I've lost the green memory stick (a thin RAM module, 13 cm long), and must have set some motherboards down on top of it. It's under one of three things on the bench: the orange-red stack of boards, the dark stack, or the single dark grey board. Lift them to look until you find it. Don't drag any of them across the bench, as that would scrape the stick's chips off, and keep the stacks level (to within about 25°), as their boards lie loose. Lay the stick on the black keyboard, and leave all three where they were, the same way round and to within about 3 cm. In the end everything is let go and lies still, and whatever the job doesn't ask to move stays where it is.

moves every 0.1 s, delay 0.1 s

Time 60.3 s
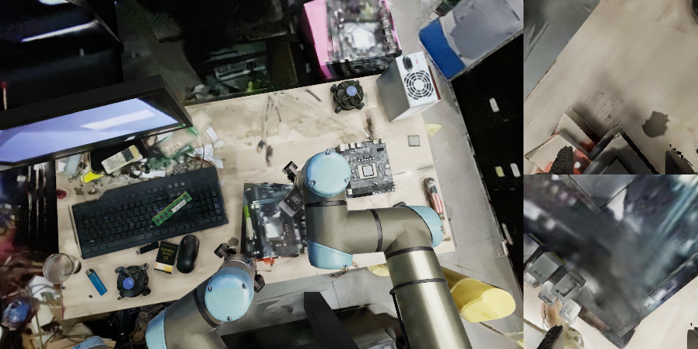C584 R528698263500600500429500571082 L488700215500600500425500567064

R499517501 L499515502
R499516501 L499514501
R499517500 L499515501
R499517500 L499514500
R499517500 L499515500
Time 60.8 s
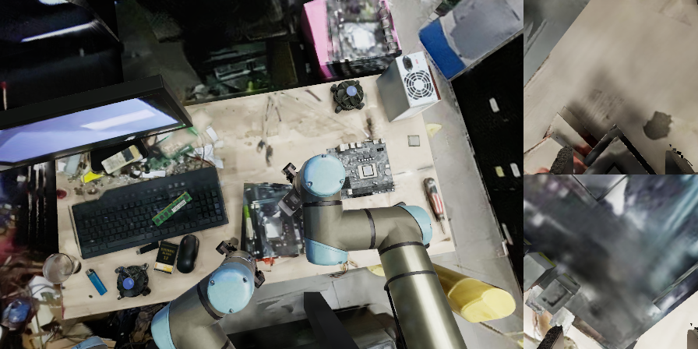C584 R528705263500600500429500571082 L488706216500600501425500567064

R499516500 L499514499
R499516500 L499515500
R499511500 L499510499
R499510500 L499509500
R499509500 L499509499
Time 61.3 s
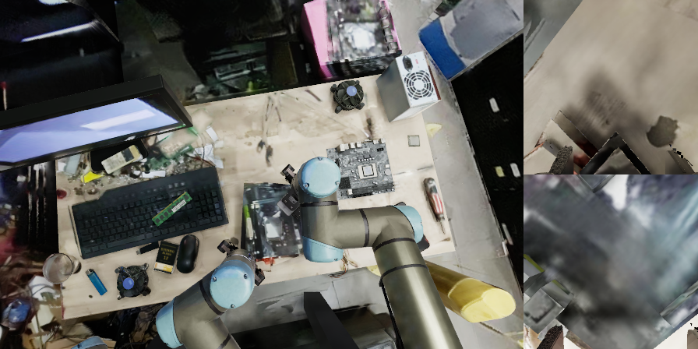C584 R528711263500600500429500571082 L488711216500600500425500567064

R500510500500500500478 L499510500
R500508500500500500478 L499509500
R500503500500500500480 L499504500499500500460
R500500500500500500495 L499501499499500500460
R499497500 L499498499499500500460
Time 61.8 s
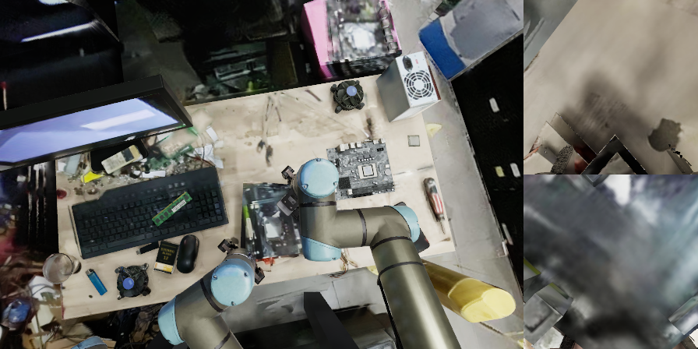C584 R528714263501600500429500571060 L488714216500600500425500567055

R499495500 L500496500500500500460
R499494501 L500495501500500500460
R499494501 L501495501501500500460
R499494501 L501495501501500500460
R499494500 L501494501
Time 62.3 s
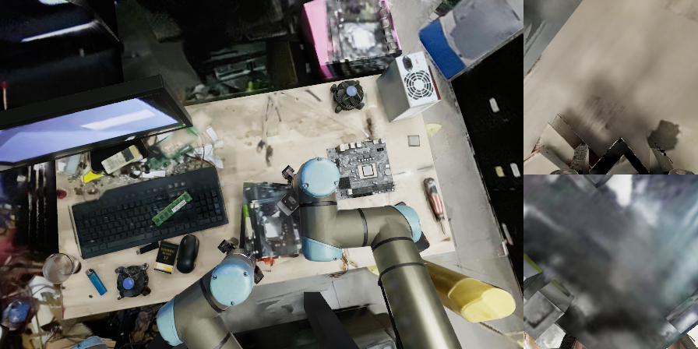C584 R528712263501600500429500571060 L487712216500600500425500567044

R499494500 L501494500
R499493500 L501494501
R499492500 L501493501
R499491501 L501491501
R499488501 L501487501
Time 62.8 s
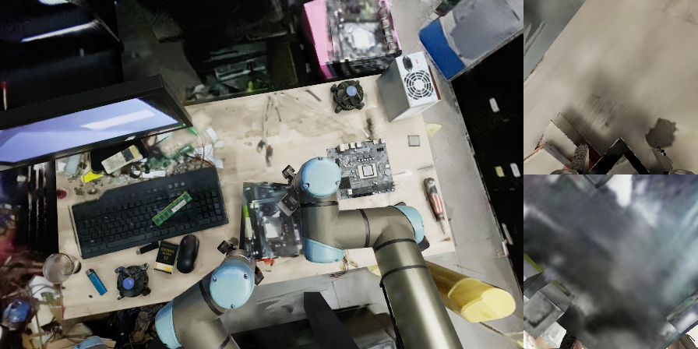C584 R528710263501600500429500571060 L487710216500600500425500567044

R499484501 L501485501
R499483500 L501484501
R499490500 L501490501
R499496500 L501496501
hold
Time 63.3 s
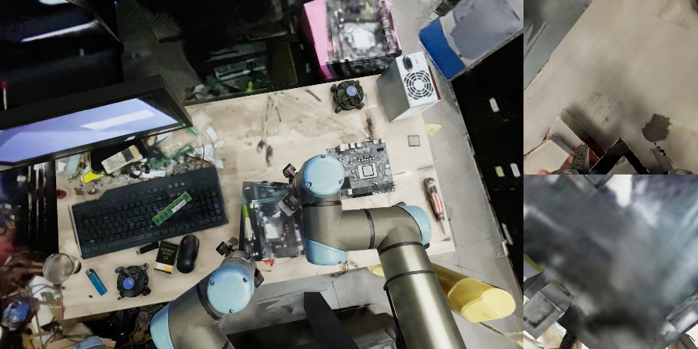C584 R528705263501600500429500571060 L487704216500600500425500567044

hold
R499499503 L500500504
R499500506 L500500507
R498500512 L499500512
R498501514 L499500515
R497501516 L499501517
R497502516 L499501517
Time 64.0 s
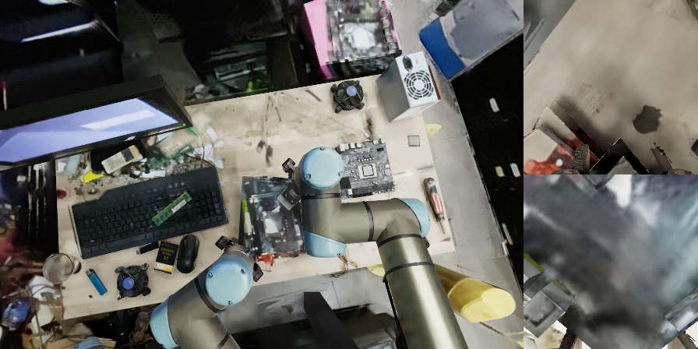C584 R528704267500600500429500571060 L487704220500600500425500567043

R497502516 L499501517
R497501516 L499501517
R497501515 L499501516
R497502516 L499501517
R497502516 L499501517
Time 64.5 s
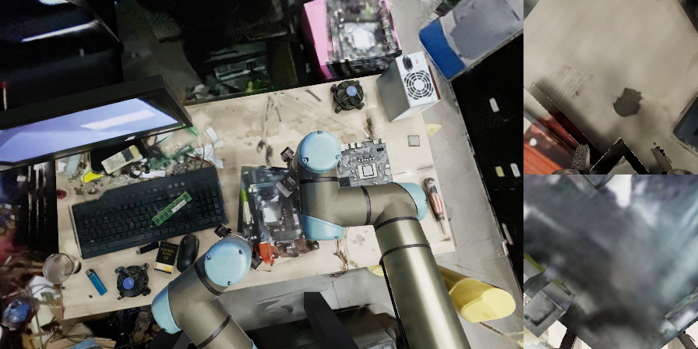C584 R527705275501600500429500571061 L486705227500600500425500567043

R497502516 L499501517
R497501515 L498501516
R497501516 L498501517
R497501516 L498501517
R497502516 L499501517
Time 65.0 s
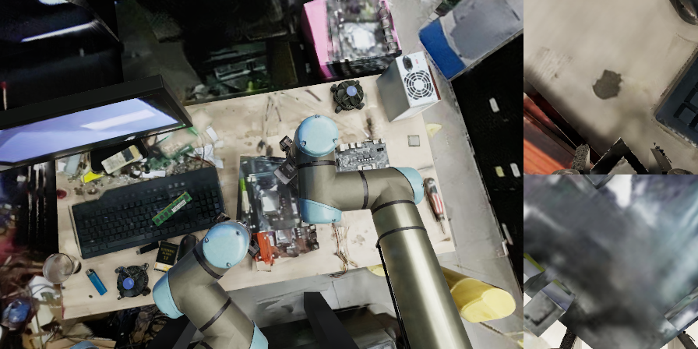C584 R526705282501600500429500571061 L485705234500600500425500567043

R497502515 L499501516
R497502516 L499501516
R497502516 L499501517
R497502516 L498501517
R497501516 L498501517
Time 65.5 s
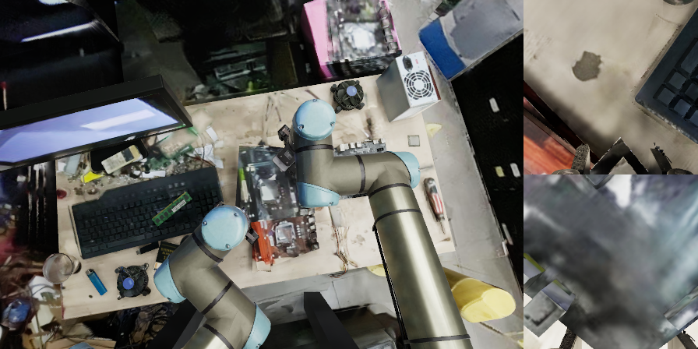C584 R525706289500600500429500571061 L484705242500600500425500567043

R497501515 L498501516
R497502516 L499501517
R497502515 L499502517
R497502516 L499502517
R496502515 L498501516
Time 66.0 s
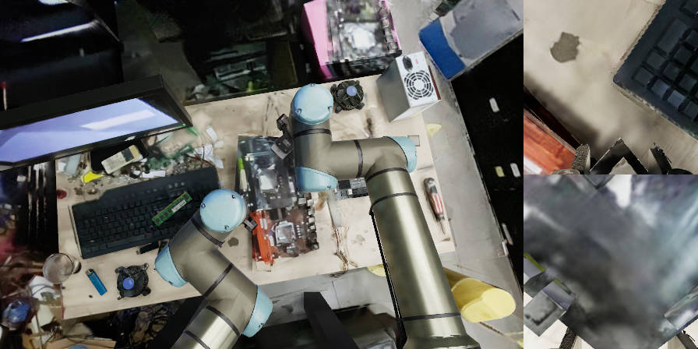C584 R524706297500600500429500571061 L483706249500600500425500567042

R496502516 L498501516
R497502516 L499501517
R497501516 L499501517
R497502516 L499501517
R497502515 L498501517
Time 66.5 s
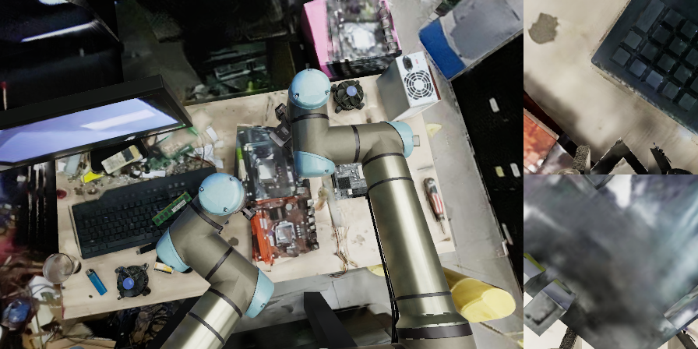C584 R523706304501600500429500571061 L483706256500600500425500567042

R497502515 L499502517
R497501515 L499501517
R496502516 L499501517
R496502516 L498501517
R496502516 L498501517
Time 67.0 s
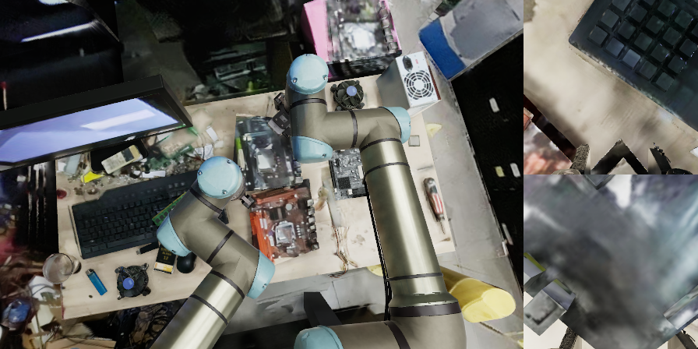C584 R522706311501600500429500571061 L482706264500600500425500567042

R497502515 L499501516
R497503515 L499502516
R497504515 L499503516
R497504516 L499503517
R496504516 L498503517
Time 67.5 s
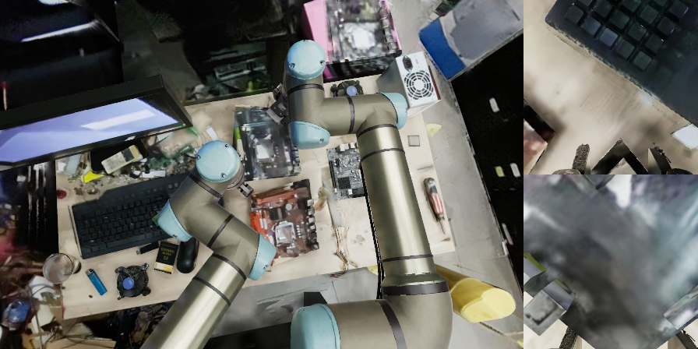C584 R522707319501600500429500571061 L481707271500600500425500567042

R496503515 L498503516
R497507512 L499507513
R498512509 L500512510
R498515508 L500515509
R498515509 L500515510
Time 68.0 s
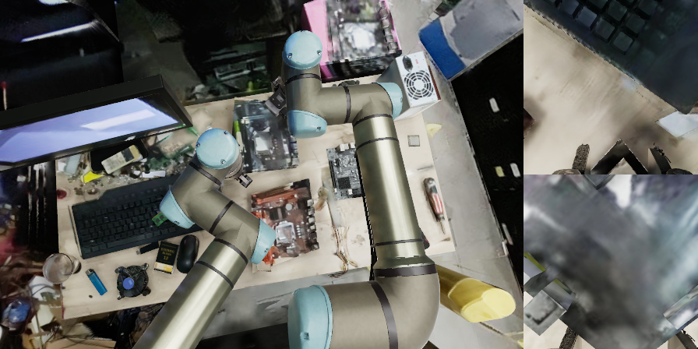C584 R521710324501600500429500571061 L480710277500600500425500567042

R498513508 L500512509
R498514504 L500513506
R498515501 L500515503
R498518500 L500517501
R498519499 L500518501
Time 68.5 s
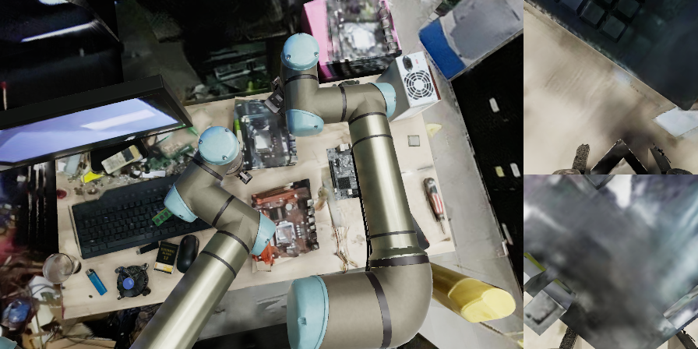C584 R521716327501600501429500571061 L480716279500600500425500567042

R498518500 L500517501
R498515499 L501515501
R498513499 L501512500
R499510499499500501521 L501509500500500500523
R499508499499500501521 L501506500500500500523
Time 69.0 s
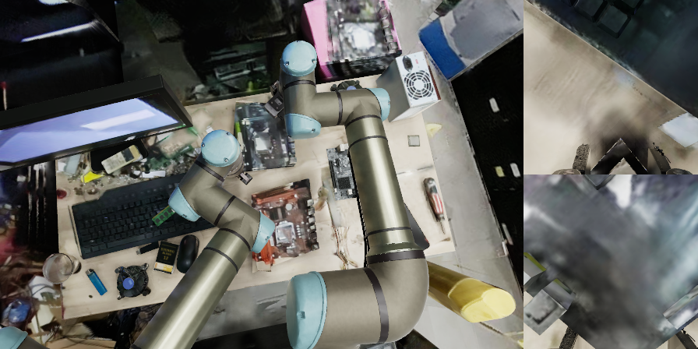C584 R520722327500600500429500571061 L480722279500600500425500567042

R499505500499500500520 L501504500500500500523
R501503500500500500508 L500502500500500500516
R500502500 L500502500
L500502500
R501494501 L500498500
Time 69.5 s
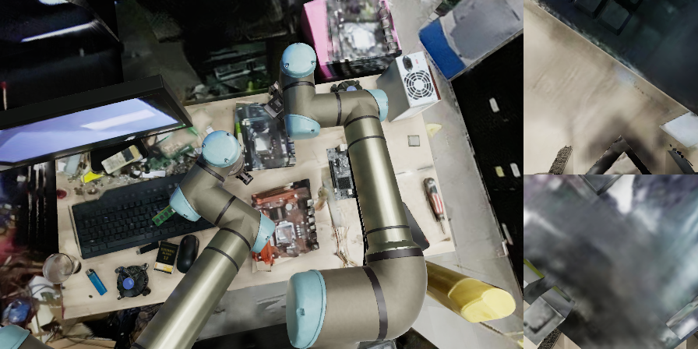C584 R520724326500600499429500571082 L480723279500600500425500567064

R501490501 L500494500
R501485501 L499488499
R501484501 L500484500
R500483501 L500482500
R500482501 L500483501
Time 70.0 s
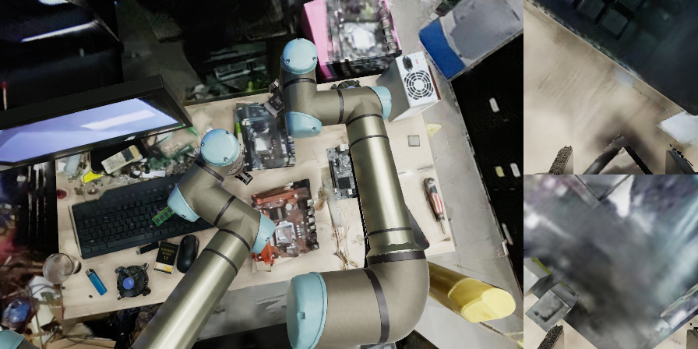C584 R520720326500600499429500571082 L480719279500600500425500567064

R500482501 L500483500
R501482501 L500483500
R501482501 L500483500
R500482501 L500483500
R500482501 L500483501
